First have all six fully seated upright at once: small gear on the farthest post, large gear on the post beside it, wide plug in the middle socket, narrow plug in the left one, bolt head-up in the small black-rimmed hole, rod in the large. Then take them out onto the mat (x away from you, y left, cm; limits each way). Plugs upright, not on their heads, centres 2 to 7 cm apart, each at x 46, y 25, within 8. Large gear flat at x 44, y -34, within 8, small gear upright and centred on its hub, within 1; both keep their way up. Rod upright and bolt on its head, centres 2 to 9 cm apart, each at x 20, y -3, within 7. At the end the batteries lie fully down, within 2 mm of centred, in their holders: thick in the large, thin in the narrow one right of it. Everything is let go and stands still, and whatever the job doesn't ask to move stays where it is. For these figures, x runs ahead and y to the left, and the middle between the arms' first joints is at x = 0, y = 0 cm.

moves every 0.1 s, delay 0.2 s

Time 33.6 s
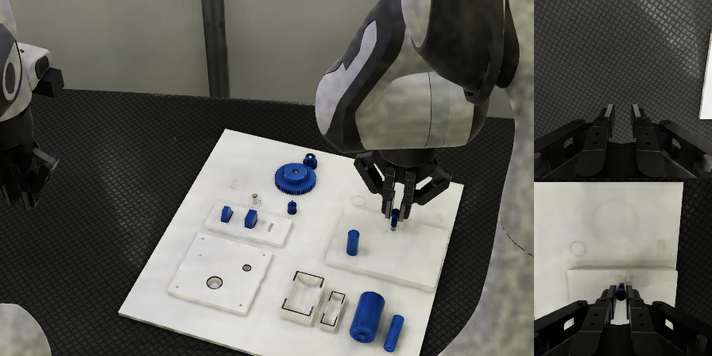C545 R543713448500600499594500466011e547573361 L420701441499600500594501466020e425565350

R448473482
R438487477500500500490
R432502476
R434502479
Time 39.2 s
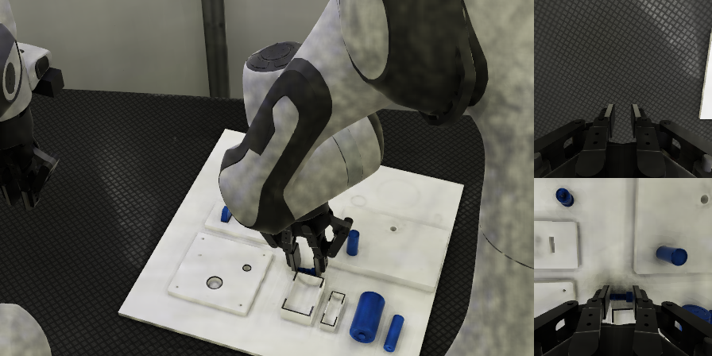C545 R513721431513599496594486468025e538574362 L420701441499600500594501466020e425565350

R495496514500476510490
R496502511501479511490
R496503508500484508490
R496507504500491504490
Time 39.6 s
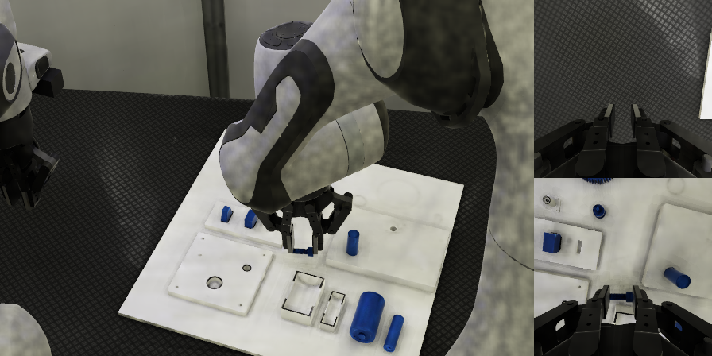C545 R512718436504600499600496494025e540573361 L420701441499600500594501466020e425565350

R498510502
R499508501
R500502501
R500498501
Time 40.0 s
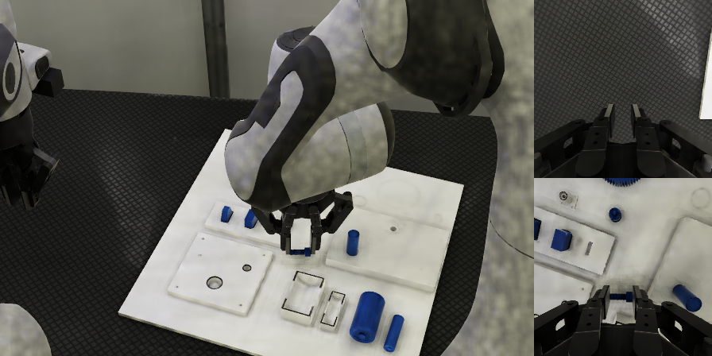C545 R511722437500600499600500502025e541575364 L420701441499600500594501466020e425565350

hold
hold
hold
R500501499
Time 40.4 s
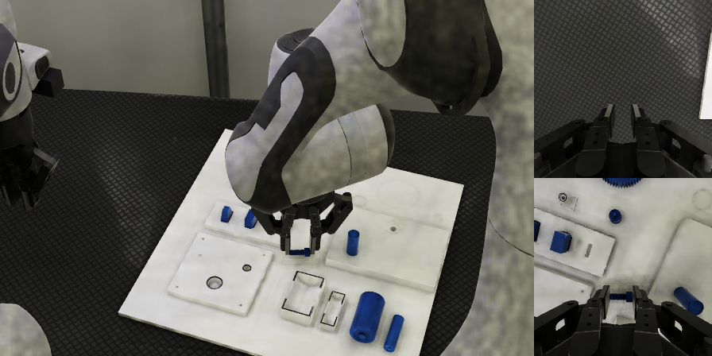C545 R511721437500600500600500502025e541575365 L420701441499600500594501466020e425565350

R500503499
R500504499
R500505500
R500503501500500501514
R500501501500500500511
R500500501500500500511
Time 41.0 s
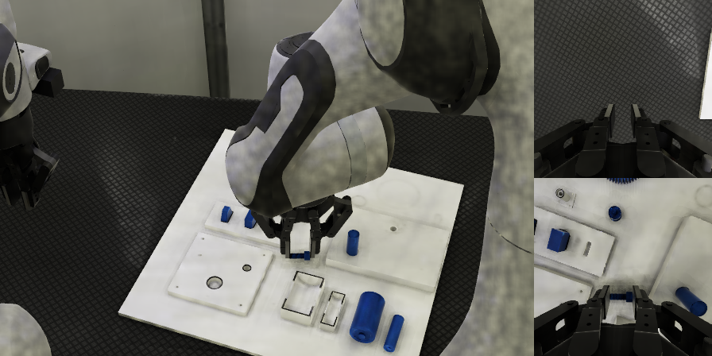C545 R511723437500600499600500502025e540576365 L420701441499600500594501466020e425565350

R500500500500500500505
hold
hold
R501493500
